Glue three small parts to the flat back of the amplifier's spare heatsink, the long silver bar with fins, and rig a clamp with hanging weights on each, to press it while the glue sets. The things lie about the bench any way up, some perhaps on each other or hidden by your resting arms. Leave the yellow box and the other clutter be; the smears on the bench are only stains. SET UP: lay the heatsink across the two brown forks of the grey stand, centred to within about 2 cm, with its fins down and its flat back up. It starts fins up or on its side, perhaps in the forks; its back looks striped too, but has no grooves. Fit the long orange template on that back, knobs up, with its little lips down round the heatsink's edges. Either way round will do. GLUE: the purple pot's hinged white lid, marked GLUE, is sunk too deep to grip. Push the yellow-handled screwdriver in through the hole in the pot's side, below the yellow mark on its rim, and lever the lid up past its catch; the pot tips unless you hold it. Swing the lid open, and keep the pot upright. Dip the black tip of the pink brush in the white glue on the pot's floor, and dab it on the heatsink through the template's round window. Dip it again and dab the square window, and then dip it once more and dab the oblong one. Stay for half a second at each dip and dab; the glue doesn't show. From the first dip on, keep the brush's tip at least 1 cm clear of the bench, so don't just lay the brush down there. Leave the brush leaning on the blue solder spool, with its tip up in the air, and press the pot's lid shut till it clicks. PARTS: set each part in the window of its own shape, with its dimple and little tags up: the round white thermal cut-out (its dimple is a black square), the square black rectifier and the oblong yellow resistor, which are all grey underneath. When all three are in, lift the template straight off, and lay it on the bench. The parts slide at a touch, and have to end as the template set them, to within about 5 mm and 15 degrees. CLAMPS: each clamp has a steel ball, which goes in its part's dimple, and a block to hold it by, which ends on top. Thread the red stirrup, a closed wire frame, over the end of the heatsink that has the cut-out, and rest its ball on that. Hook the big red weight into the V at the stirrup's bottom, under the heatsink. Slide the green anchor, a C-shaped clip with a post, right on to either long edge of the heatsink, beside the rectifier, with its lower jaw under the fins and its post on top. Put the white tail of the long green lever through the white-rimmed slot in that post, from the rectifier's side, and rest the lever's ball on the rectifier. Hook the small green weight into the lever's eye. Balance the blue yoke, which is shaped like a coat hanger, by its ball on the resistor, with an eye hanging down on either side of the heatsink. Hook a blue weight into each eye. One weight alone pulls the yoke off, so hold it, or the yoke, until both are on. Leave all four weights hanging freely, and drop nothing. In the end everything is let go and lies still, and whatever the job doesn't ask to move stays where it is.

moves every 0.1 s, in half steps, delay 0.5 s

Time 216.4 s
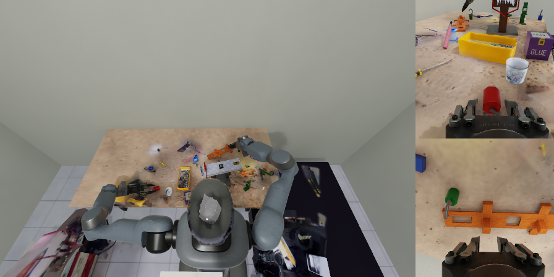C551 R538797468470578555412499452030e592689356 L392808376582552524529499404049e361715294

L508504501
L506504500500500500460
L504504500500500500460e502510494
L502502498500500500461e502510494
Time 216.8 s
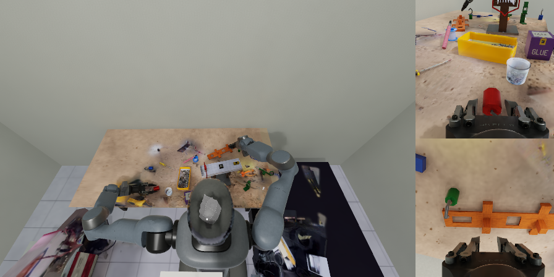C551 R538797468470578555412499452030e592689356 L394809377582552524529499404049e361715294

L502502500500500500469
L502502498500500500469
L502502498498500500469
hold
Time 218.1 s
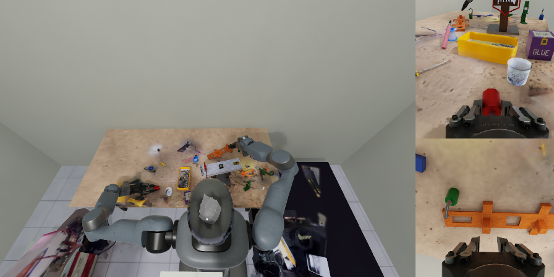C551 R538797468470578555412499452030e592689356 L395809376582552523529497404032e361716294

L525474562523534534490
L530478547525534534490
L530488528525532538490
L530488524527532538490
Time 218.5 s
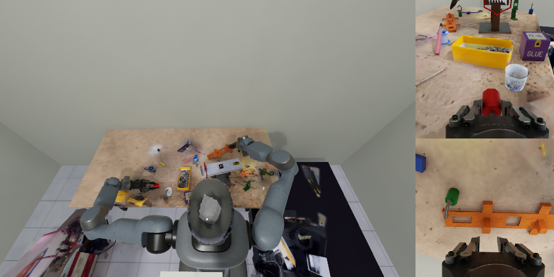C551 R538797468470578555412499452030e592689356 L397803381578561513514503401032e361714296

L534488521527532538490
L536490521525532538490
L537490519525534536490
L537490519525534536490
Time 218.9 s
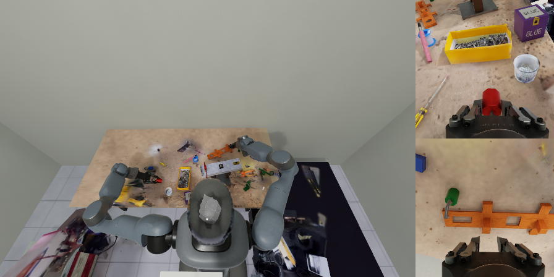C551 R538797468470578555412499452030e592689356 L400803390561579506487518402032e362713301

L535492519525532538490
L537492519525532538490
L541494517525534536490
L539494517523534538490e509524511
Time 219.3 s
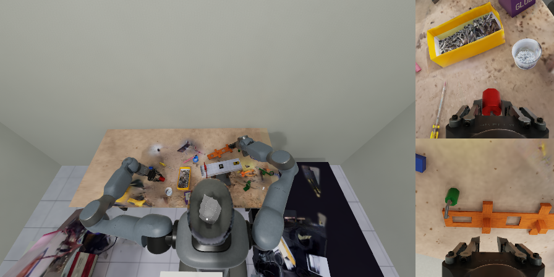C551 R538797468470578555412499452030e592689356 L403803393537593510459526413032e361710301

L537494517523532538490e511530513
L539494517523532536490
L535498515523532538490
L535500513523532538490
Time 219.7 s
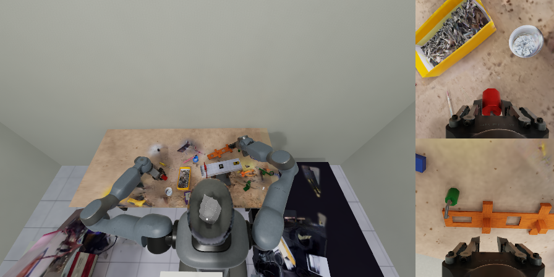C551 R538797468470578555412499452030e592689356 L407804397511597521433523429032e362712302

L532508507516526527490
L522514504513518519490
L508524505507508511490
L506534500
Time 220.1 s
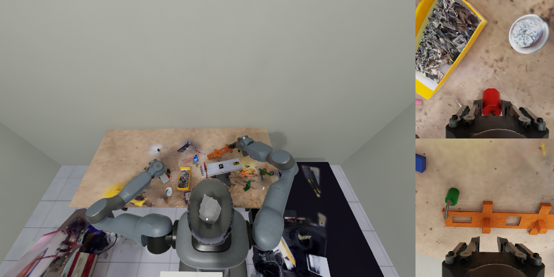C551 R538797468470578555412499452030e592689356 L411803401488592537414509449032e364716305

L500520502
L496506502
L498502500500500500517
L498502500498500500517
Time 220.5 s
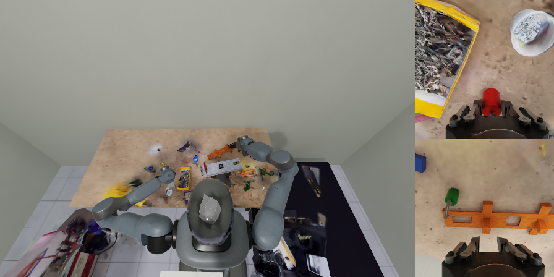C551 R538797468470578555412499452030e592689356 L416807402480586547408499462032e366721308

L498502500498500500515
L500500500500500500505
hold
hold
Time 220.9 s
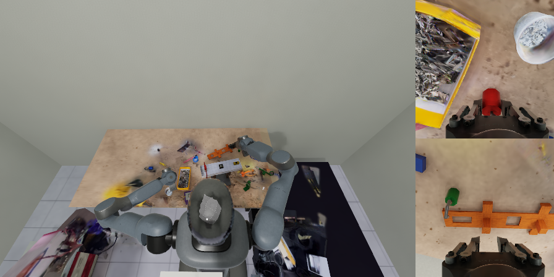C551 R538797468470578555412499452030e592689356 L416809403480585548407500462032e367722308

hold
hold
hold
hold
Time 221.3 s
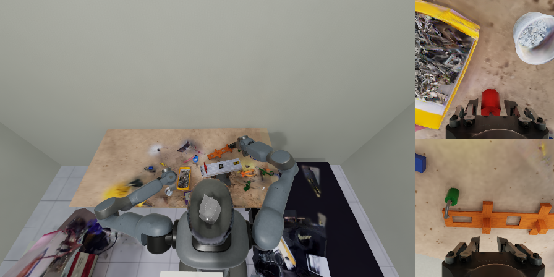C551 R538797468470578555412499452030e592689356 L416809403480586548408499462047e367722308

hold
L503480490
L508458479
L510446479498498496500
L512446481499494492500
L499446486491486483500
L497446488484480475500
L486444501484472471500
L484450503482468469500
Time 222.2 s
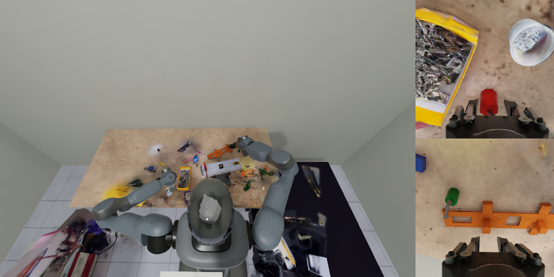C551 R538797468470578555412499452030e592689356 L417804398481587546408500461047e365719307

L477460506479466466500
L475468512477466464500
L471482516475466464500
L470490520475466466500
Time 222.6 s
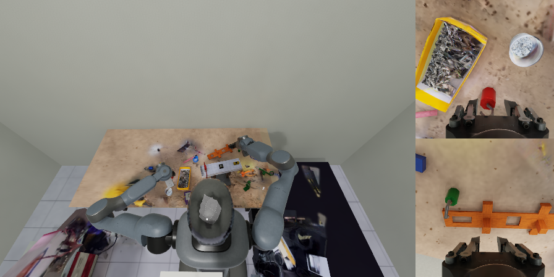C551 R538797468470578555412499452030e592689356 L418794394491594534415511449047e363714305

L472494520475466464500
L472494518475466464500e503494512
L471500516477464464500e501492508
L471508514479464464500
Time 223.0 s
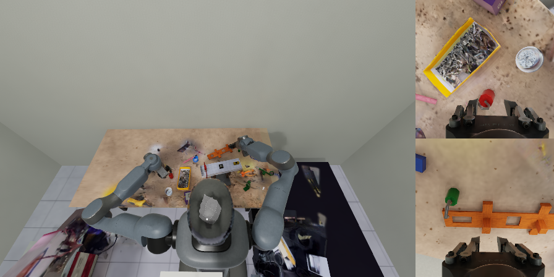C551 R538797468470578555412499452030e592689356 L416788394511598517433520429047e362712305

L475516508481464462500
L475522506481462462500
L478528504483460463500
L478532502487460463500
